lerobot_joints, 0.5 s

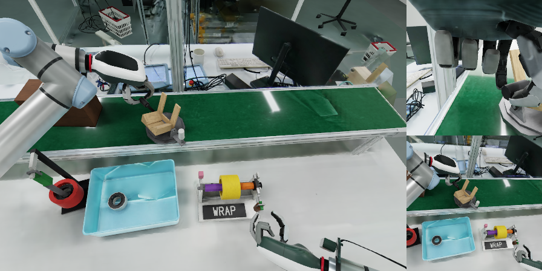R joints -4 -105 139 -197 -59 -228, 299 -219 145, 93 7 -37, -8 100 0, 41, tips 30 83 194, 32 141 197, 32 113 125, 3 132 142, -23 143 118. L joints -65 -136 -92 4 141 93, 671 229 277, -31 -31 -90, 71 -70 0, 19, tips -18 102 190, -21 133 195, -19 114 125, -3 124 104, 16 127 84. Camera 154 25 818, 56 -4 -83, 1 -100 6
{"right_j1.pos": -4.2, "right_j2.pos": -104.9, "right_j3.pos": 138.8, "right_j4.pos": -196.8, "right_j5.pos": -59.0, "right_j6.pos": -228.3, "right_grip.pos": 43, "right_thumb_x.pos": 29.6, "right_thumb_y.pos": 83.3, "right_thumb_z.pos": 193.8, "right_index_x.pos": 32.4, "right_index_y.pos": 140.5, "right_index_z.pos": 197.1, "right_middle_x.pos": 32.4, "right_middle_y.pos": 113.5, "right_middle_z.pos": 124.6, "right_ring_x.pos": 2.7, "right_ring_y.pos": 131.5, "right_ring_z.pos": 142.4, "right_little_x.pos": -22.7, "right_little_y.pos": 143.1, "right_little_z.pos": 118.5, "left_j1.pos": -64.7, "left_j2.pos": -135.8, "left_j3.pos": -92.1, "left_j4.pos": 3.6, "left_j5.pos": 140.9, "left_j6.pos": 93.4, "left_grip.pos": 20, "left_thumb_x.pos": -18.2, "left_thumb_y.pos": 101.5, "left_thumb_z.pos": 189.6, "left_index_x.pos": -20.6, "left_index_y.pos": 133.5, "left_index_z.pos": 194.8, "left_middle_x.pos": -18.6, "left_middle_y.pos": 114.2, "left_middle_z.pos": 124.5, "left_ring_x.pos": -2.7, "left_ring_y.pos": 123.7, "left_ring_z.pos": 104.2, "left_little_x.pos": 16.3, "left_little_y.pos": 127.3, "left_little_z.pos": 83.8}

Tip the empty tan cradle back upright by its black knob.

{"right_j1.pos": -4.2, "right_j2.pos": -104.9, "right_j3.pos": 138.8, "right_j4.pos": -196.8, "right_j5.pos": -59.0, "right_j6.pos": -228.3, "right_grip.pos": 49, "right_thumb_x.pos": 29.5, "right_thumb_y.pos": 83.7, "right_thumb_z.pos": 193.6, "right_index_x.pos": 32.2, "right_index_y.pos": 140.0, "right_index_z.pos": 196.8, "right_middle_x.pos": 32.4, "right_middle_y.pos": 113.4, "right_middle_z.pos": 124.7, "right_ring_x.pos": 2.7, "right_ring_y.pos": 131.5, "right_ring_z.pos": 142.4, "right_little_x.pos": -22.7, "right_little_y.pos": 143.0, "right_little_z.pos": 118.4, "left_j1.pos": -63.6, "left_j2.pos": -140.9, "left_j3.pos": -86.0, "left_j4.pos": 3.6, "left_j5.pos": 140.1, "left_j6.pos": 94.5, "left_grip.pos": 10, "left_thumb_x.pos": -18.3, "left_thumb_y.pos": 101.5, "left_thumb_z.pos": 189.6, "left_index_x.pos": -20.6, "left_index_y.pos": 133.4, "left_index_z.pos": 194.7, "left_middle_x.pos": -18.6, "left_middle_y.pos": 114.2, "left_middle_z.pos": 124.6, "left_ring_x.pos": -2.7, "left_ring_y.pos": 123.7, "left_ring_z.pos": 104.2, "left_little_x.pos": 16.3, "left_little_y.pos": 127.3, "left_little_z.pos": 83.8}
